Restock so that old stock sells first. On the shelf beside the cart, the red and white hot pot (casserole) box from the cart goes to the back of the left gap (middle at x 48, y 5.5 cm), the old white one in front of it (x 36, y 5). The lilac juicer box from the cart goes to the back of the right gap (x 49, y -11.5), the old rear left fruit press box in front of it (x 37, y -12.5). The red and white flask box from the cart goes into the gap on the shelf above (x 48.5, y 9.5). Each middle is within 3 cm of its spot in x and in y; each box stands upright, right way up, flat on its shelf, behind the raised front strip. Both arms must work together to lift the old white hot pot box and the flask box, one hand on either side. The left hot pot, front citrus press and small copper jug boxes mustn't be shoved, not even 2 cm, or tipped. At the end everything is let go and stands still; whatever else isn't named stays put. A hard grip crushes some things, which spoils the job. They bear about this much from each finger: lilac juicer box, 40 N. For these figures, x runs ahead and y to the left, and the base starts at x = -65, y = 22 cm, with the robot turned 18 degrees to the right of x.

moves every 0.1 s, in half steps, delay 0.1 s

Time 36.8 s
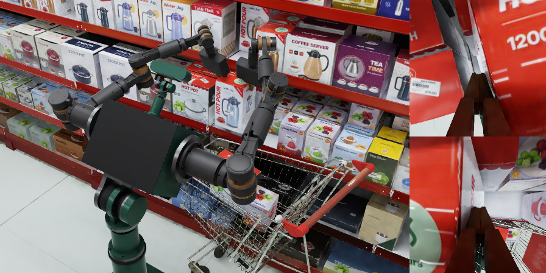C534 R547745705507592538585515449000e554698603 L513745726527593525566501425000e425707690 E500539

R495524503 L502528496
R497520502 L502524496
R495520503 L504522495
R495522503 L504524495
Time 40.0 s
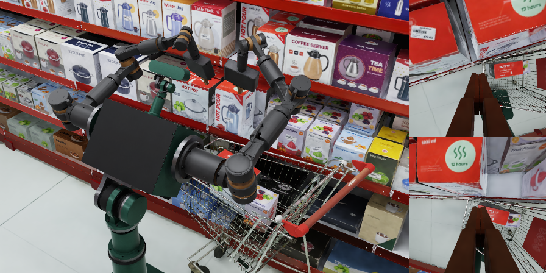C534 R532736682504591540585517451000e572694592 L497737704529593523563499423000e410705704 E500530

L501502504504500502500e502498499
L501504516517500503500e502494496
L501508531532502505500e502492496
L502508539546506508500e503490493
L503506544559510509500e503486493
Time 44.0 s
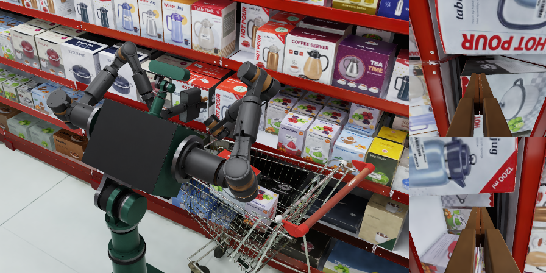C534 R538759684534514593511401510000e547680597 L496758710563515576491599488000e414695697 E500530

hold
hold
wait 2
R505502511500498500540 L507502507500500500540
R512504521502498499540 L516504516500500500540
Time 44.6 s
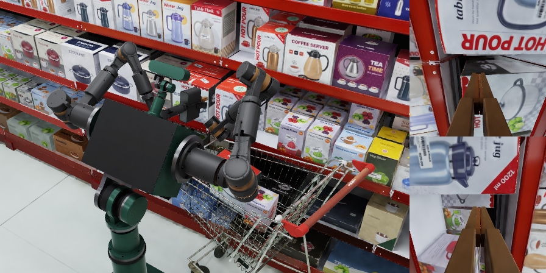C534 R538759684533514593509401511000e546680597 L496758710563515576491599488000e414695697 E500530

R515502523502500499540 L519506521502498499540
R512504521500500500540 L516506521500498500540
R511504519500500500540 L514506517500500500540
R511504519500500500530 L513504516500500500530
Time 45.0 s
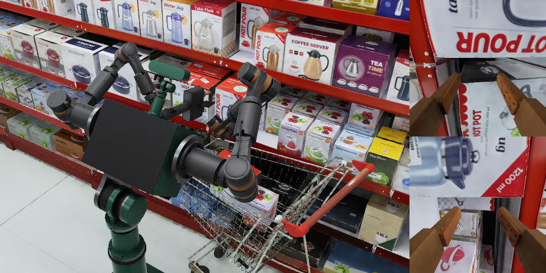C534 R540760689532513594508401511048e547681598 L500759714563515576491599488047e414696698 E500530

R509502518500498500519 L512504514500500500519
R509502513500498500507 L511502512500498500507
R509502513 L511504512
R508502512 L511504509
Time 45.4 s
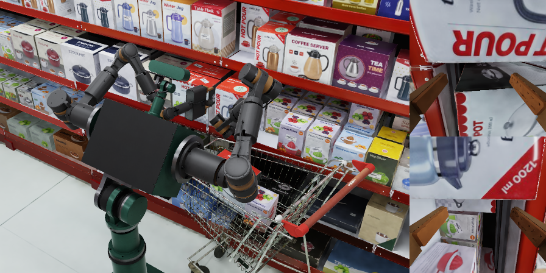C534 R541760692531513594508401511072e549682598 L503759717563514577492599489073e414696698 E500530

R507502510 L508504509
R504502507 L503502505
R500502507 L506502501
R498502508 L508502502
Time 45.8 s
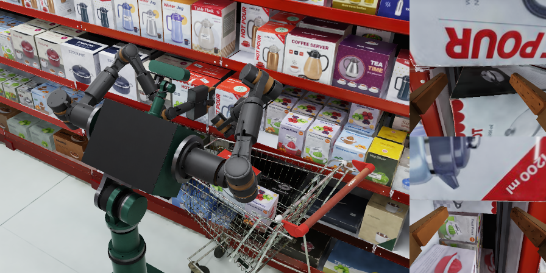C534 R542760694531513594508401511072e549683598 L504760718562514577492599488073e415697698 E500530

R499500506 L506502501
R496500505 L506500498
R493502504 L507500496
R493502504 L507502496
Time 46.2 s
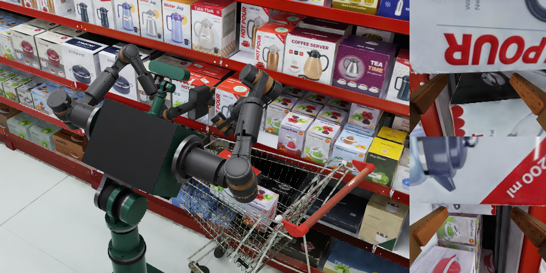C534 R543760695531512594507401511072e549683598 L505760718563514577492599489073e415697698 E500530

R495500503 L505502497
R495500503 L505500497
R495500503 L505500497
R495500503 L505502497
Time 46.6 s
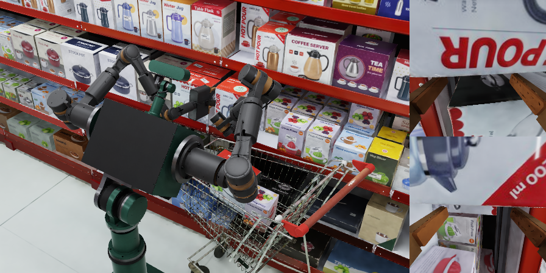C534 R543760695532513594507401511072e548684599 L506760719562515577491599489073e416698697 E500530

R495500503 L504502495
R495502503 L504502495
R495502503 L505502497
R492500503 L505500497
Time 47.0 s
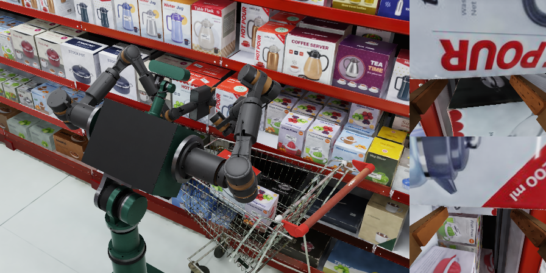C534 R542761696532513594507401511072e548684599 L506760719561514578491599489073e417698696 E500530

R492500503 L506500494
R493500504 L506500494
R493502504 L506500494
R491502504 L506502494
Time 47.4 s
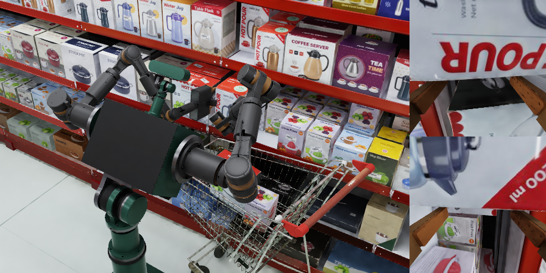C534 R542760696533513594507401511072e548684599 L507760719560514578491599489073e417698696 E500530

R492500503 L506500494
R494500502 L504500495
R494500502 L504500495
R494502502 L504500495
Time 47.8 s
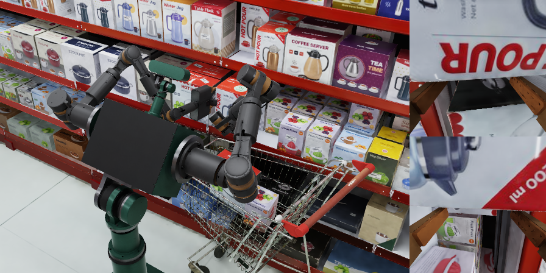C534 R542760696534512593507401511072e547684599 L507760719560514579491599489073e417697696 E500530

R494502502 L504500495
R494500502 L504500495
R496500501 L502500496
R494502502 L502500496
R494502502 L504500495
R491500501 L507500493
R488500503 L509500492
R486458497502500499500 L504458488503504498500
R485416488505502497500 L498414482507506496500
R483432489506500498500 L496430483505504497500
R482472491 L494468484
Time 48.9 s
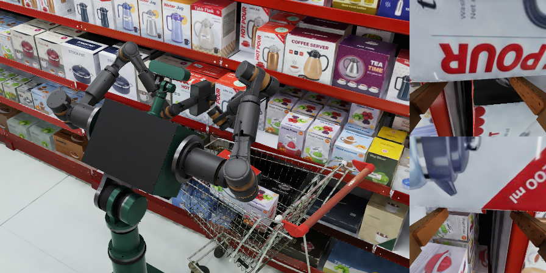C534 R541751695536511593506401509072e545679597 L506751718561512579492599491073e415693695 E500530

R480492484 L490490478
R476494482 L488496474
R473496482 L487496473
R474496479502498499500 L487496473
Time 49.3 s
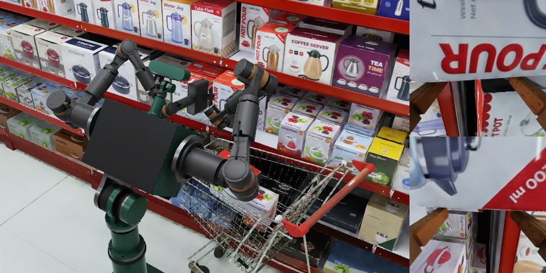C534 R538750691535510593506401509072e544676595 L503749714561512579492599491073e414691694 E500530

R475496481 L485494474502502499500
R481498489 L492496481
R484494494 L497494485
R486490493 L494488484
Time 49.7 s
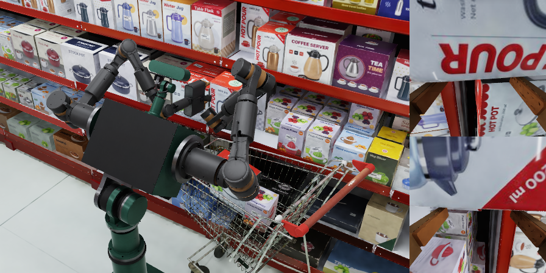C534 R535749688535510593505400508072e542675595 L500749711561511579493599491073e414690694 E500530

R485476496 L494474487
R484464498 L496462491
R485426503 L495424496
R484394506 L494394499
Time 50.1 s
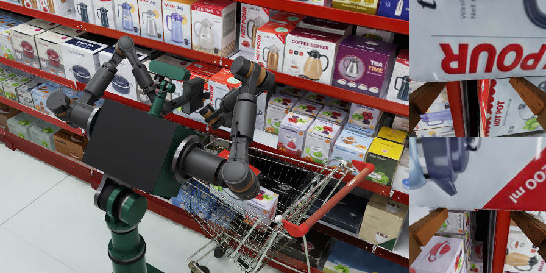C534 R533743686535510593506401509072e541670591 L499743710561512579492599491073e411685693 E500530

R484378506 L494376502502502496500
R484380506504500499500 L493378500
R483380507 L493378500
R483380507 L493378500
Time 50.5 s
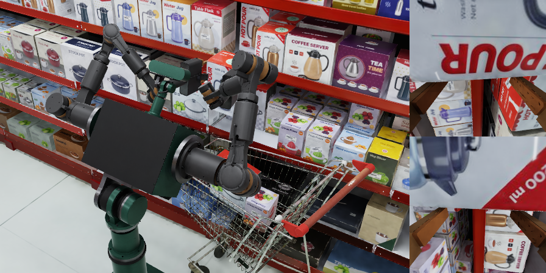C534 R531720688536510593506401508072e541658578 L497720711561512579492599491073e399672692 E500530

R484380506 L492378498
R483380507 L493378497
R483382507 L496380498
R486386507 L497384499
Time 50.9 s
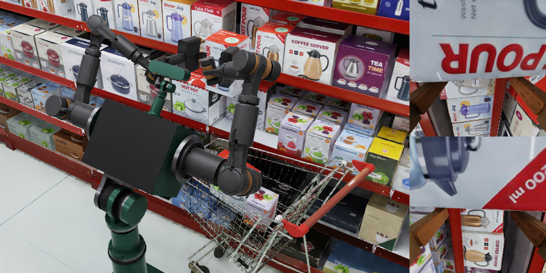C534 R530696689536509593506400508072e541651566 L495696712560512579492599491073e387662688 E500530

R490388507 L502386499
R493388507 L504384499502502496500
R492424506 L505422497
R491464504 L504462495
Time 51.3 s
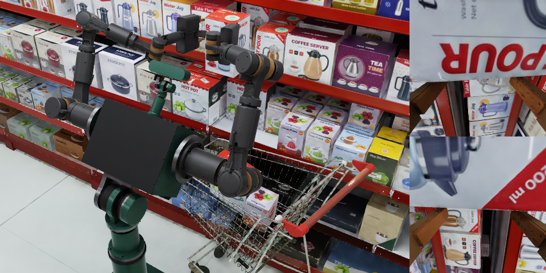C534 R530674691536509593505400507072e541648560 L494674714561511579493599491073e380656683 E500530

R492488503 L504488495
R491496501 L503496493
R488498501 L503498493
R490498499 L503498493
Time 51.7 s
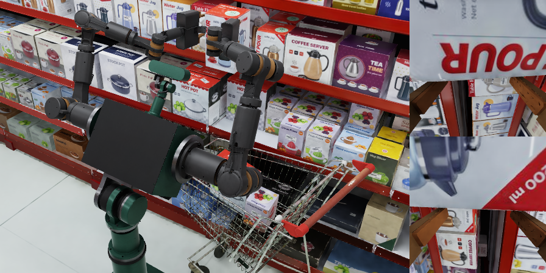C534 R530671691536509593505400507072e542648559 L495671714561511579494599491073e379655682 E500530

R491498501 L503498493
R489500502 L504498492
R490500499 L504498492
R490498499 L503498493
R491498501 L503498493
R489498502 L503498493
R496498512 L509498503
R503500519 L518498512498502501500
R506500523499498503500 L521498517
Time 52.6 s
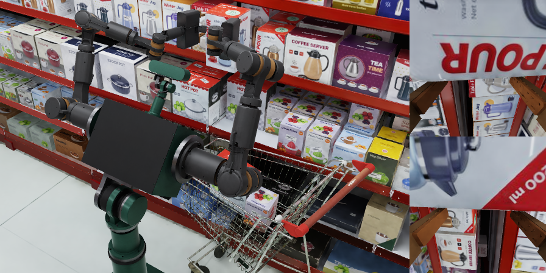C534 R530671692536508593505400507072e542648560 L495671714561510579494599492073e379656683 E500530

R507500524 L520500516
R505500526498498504500 L520500516498502501500
R505500526 L521500517
R505500526 L520500516498502501500
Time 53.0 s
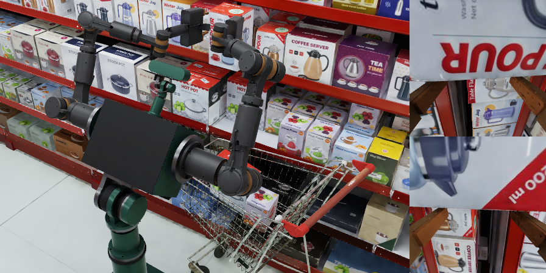C534 R534671697537510593505401508072e544650563 L499671719561512578493599490073e381657684 E500530

R502500521499496503500 L518500512
R503500519 L518500512
R506500523501498502500 L519500514
R504500524504500502500 L522498514
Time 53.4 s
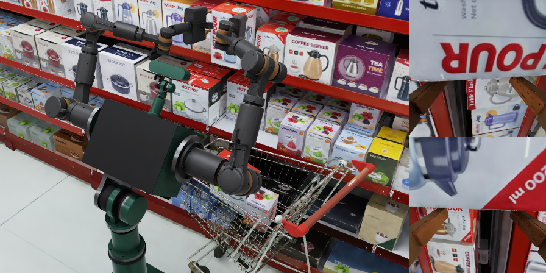C534 R537671702536511593506401509072e546652567 L502671724561513578492599489073e384659685 E500530

R504500524 L522498514503502501500
R504500524 L522500514
R504500524504498502500 L523500516
R504500524 L523500516503502498500
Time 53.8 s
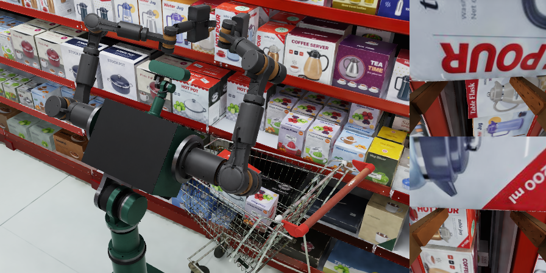C534 R540671706537510592506400508072e546654570 L505671729561513578492599490073e386660686 E500530

R504502524 L522500514
R498500516 L513500506
R497500514506498501500 L512500504504502499500
R499500517508498497500 L517500508506502498500
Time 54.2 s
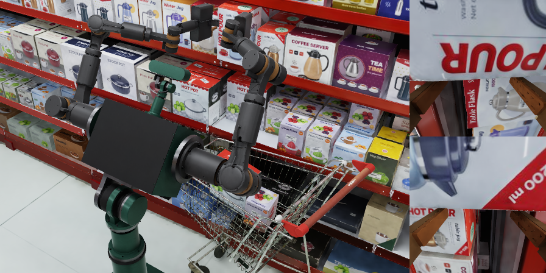C534 R544672710538508592506400506072e547657573 L509671733561511579493599492073e389663687 E500530

R498502518506498498500 L517502508506502498500
R497500517506498498500 L516498506507502496500
R497500514506496498500 L515500504505504497500
R496502512 L514502503503504498500
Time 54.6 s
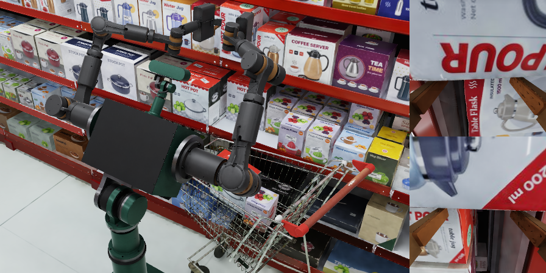C534 R546672714538502592503400501072e546658576 L511671736561506579495600497073e391665689 E500530

R494500513504498499500 L511500502503502498500
R493498512 L510500501503502498500
R492502510504498499500 L512500499503502498500
R494500509 L512500499
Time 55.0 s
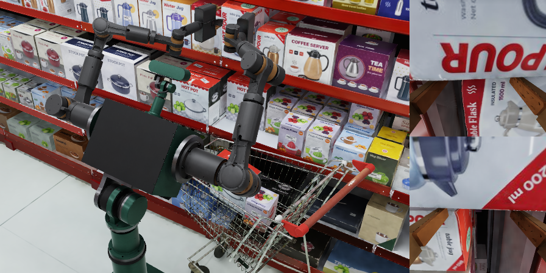C534 R548672716538500592502400499072e546659577 L513671739562503579496600499073e392666690 E500530

R491500508 L511500498503502498500
R491500508502496499500 L509500496
R492500506 L507500496
R489502502 L506500494
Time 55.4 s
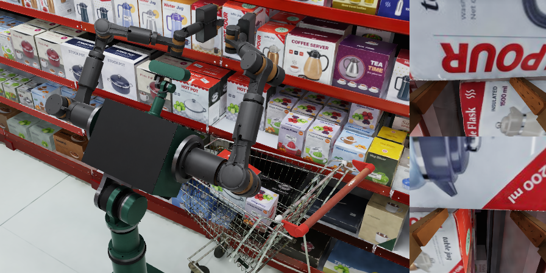C534 R549672717538498592501400497072e546660579 L514671740562501579497600501073e393668691 E500530

R487504502 L506502491
R487504502 L505504489
R488504501 L503504491
R487504502 L504504492
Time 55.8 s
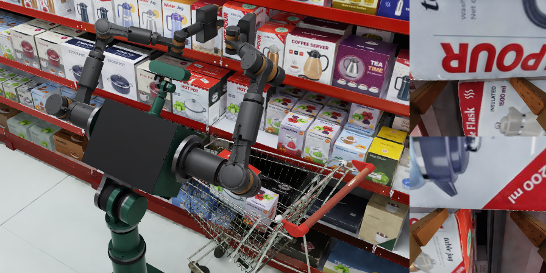C534 R549673717538498592501400497072e547660579 L514672740562501579497600501073e393668691 E500530

R487504502 L506504491
R487504502 L503502491
R487504502 L503502491
R487504502 L506504491
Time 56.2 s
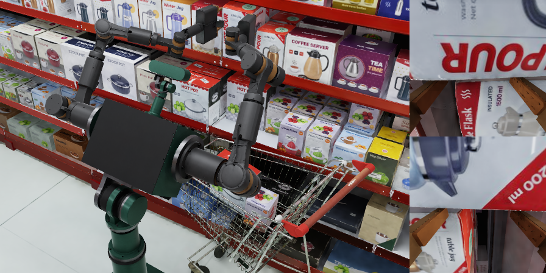C534 R549674717538498592501400497072e547661579 L514673740562501579497600501073e393668692 E500530

R488504501 L504504492
R488504501 L504502492
R487504502 L504502492
R487504502 L503502491
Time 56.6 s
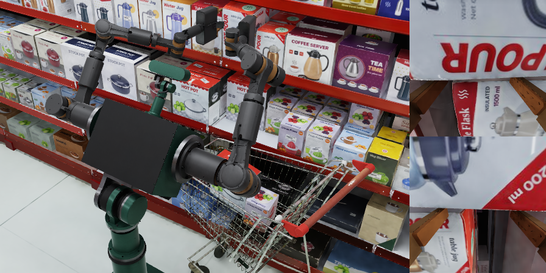C534 R549675717538498592501400497072e547661579 L514674740562501579497600502073e393669692 E500530

R487502502 L503502491
R487500502 L506500491
R488498501 L506498491
R488498501 L503498491
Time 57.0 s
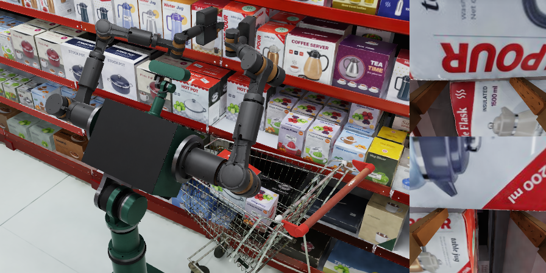C534 R549676718538498592501400497072e547661579 L514675740562501579497600501073e394669692 E500530

R487498502 L503498491
R487498502 L505498489
R487498502 L504498492
R487498502 L504498492
R487510502 L505508489
R487520502 L503518491
R487518499 L504518492
R487514499 L504514492
R487512502 L503512491
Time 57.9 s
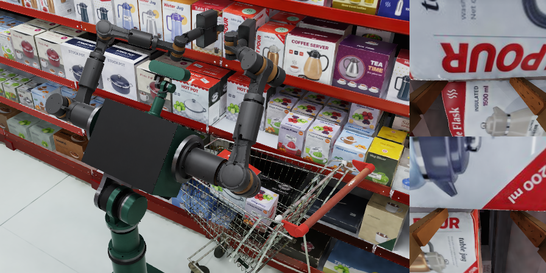C534 R549679717538498592501400497072e547662580 L514678740562501579497600502073e394670693 E500530

R487512502 L503510491
R487506502 L504506492
R487500502 L506500491
R498500494 L496498498
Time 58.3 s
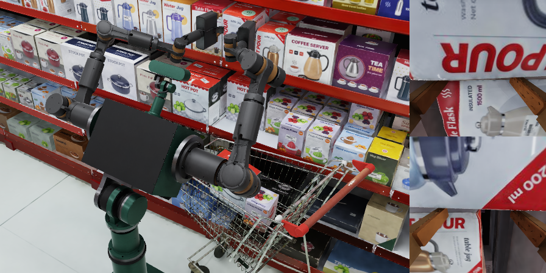C534 R549680717538498592501400497072e547662580 L514679740562500579497600501073e394671694 E500530

R508500487 L486498504
R512500485 L482498505
R511500488 L483498507
R512498489 L486498507
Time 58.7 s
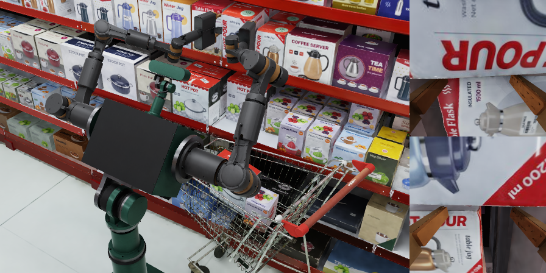C534 R548681716535497594501400497072e549661579 L513680740564501577497600501073e391671695 E500530

R496486479 L482486488
R480472466 L476474468
R466458448 L467456450
R459450438 L459450438
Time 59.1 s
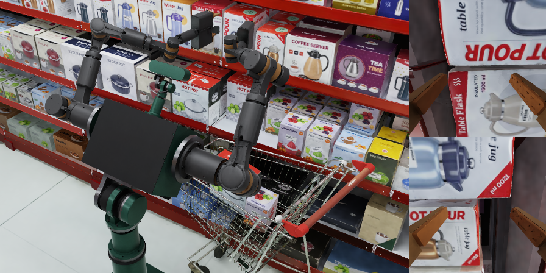C534 R545678710534498594502400498072e549657573 L509677735565501576497600502073e387667694 E500530

R457446435 L457444435
R457446435 L457444435
R476466463 L476466461
R493488490 L494488487
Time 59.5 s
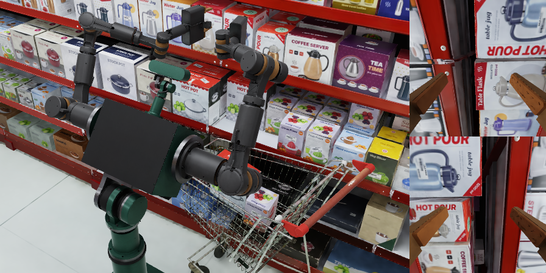C534 R536668698533498594502400497072e545650563 L501666722565500576497600502073e380660688 E500530

hold
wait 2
R508514502500502500500e502504506
R525552505499506498500e511512519
R544598505498508497500e519522533
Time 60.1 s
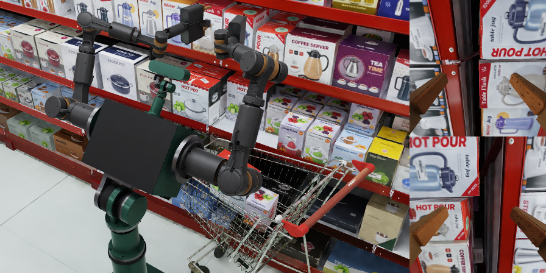C534 R538669697535497594501400496072e546650563 L500665721565500576498600503073e379659687 E500530

R549630501498506497500e526530543
R544640495499502496500e531538547
R531638489e529540548
R517626486500494500500e526540543
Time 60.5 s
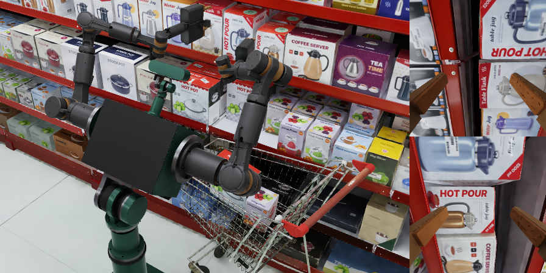C534 R547695697538496592499400496072e551656571 L500665721565500576498600503073e379659687 E500530

R504598485501492502500e520532534
R499562488500494500500e512522521
R498526497e504510509
R500506500
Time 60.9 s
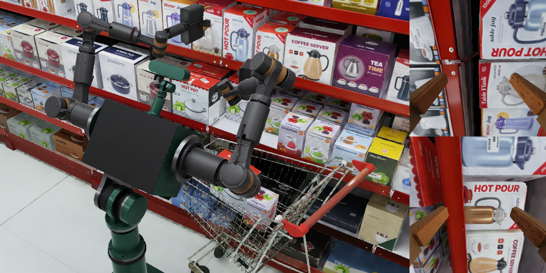C534 R549712694534496594499400496072e555662577 L500665721565500576498600503073e379659687 E500530

hold
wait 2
R513520506500502500500e505512511
R546570515500506500500e518544541
R574630521500508500500e531582568
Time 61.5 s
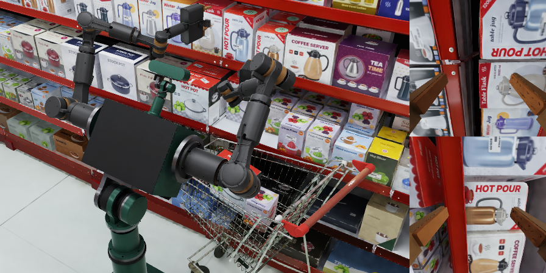C534 R549713695534495594499400495072e555663578 L500665721565500576498600503073e379659687 E500530

R574672518501504497500e535612582
R556684508499498496500e530624578
R531662499499494498500e521612560
R513606494e512574536
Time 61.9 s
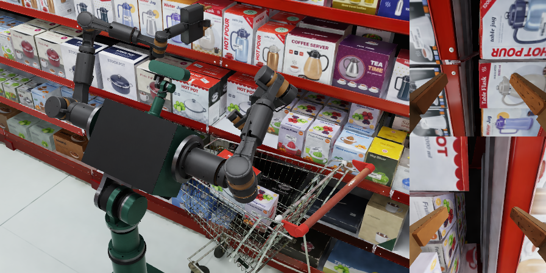C534 R564744698537492593497400493072e561684594 L500665721565500576498600503073e379659687 E500530

R502544496e504530514
R500508500
hold
hold
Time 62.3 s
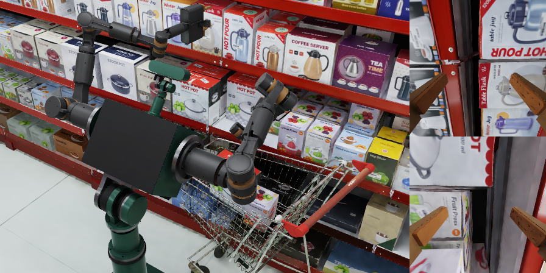C534 R566758697536493593497400494072e563694598 L500665721565500576498600502073e380659687 E500530

hold
L504506502502500503500e502504503
L511524505508502512500e506508508
L519550511512506526500e510516515
L526574514514510536500e513524523
L530592513519512543500e518530527
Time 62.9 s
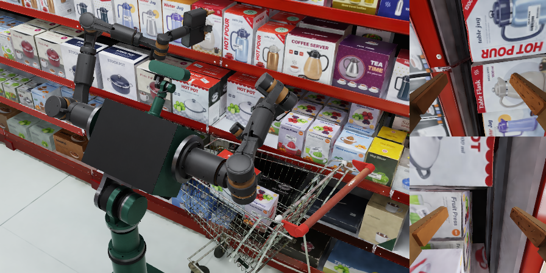C534 R566758697536493593497400494072e563694598 L503672723567504574484598509073e381661690 E500530

L530604513522514548500e520534530
L531614511523516549500e521538532
L529616507522518548500e520540530
L524614503521520546500e519538528
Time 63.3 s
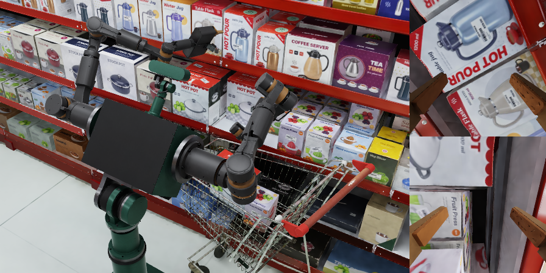C534 R566758697536493593497400494072e563694598 L510694725571517568453583529073e385668696 E500530

L520604501520520542500e515536526
L513588498518518534500e512532521
L509568496513514523500e508524516
L506540498506508513500e506514508
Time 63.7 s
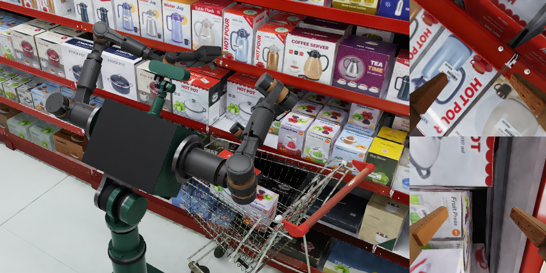C534 R566758697536493593497400494072e563694598 L514712725574528562438563546073e388675700 E500530

L501516502502504506500e502506503
hold
hold
hold
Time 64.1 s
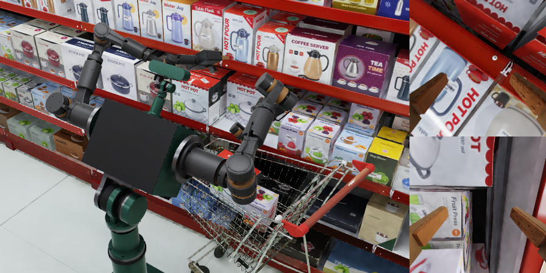C534 R566758697536493593497400494072e563694598 L515717725575530559436558551073e389677702 E500530

hold
L504510502503500505500e506502498
L509538511509504518500e517510501
L516566521514510529500e526520502
L518584527519514536500e531526503
L517588525520514537500e534528501
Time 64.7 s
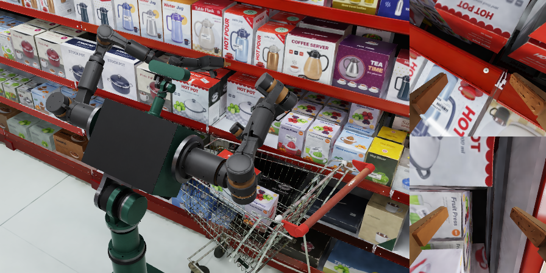C534 R566758697535493593497400494072e563694598 L517727728572537558431542559073e392679702 E500530

L515576519515512531500e532526501
L511550509509508518500e520518501
L505520504503504508500e507506500
L500504500
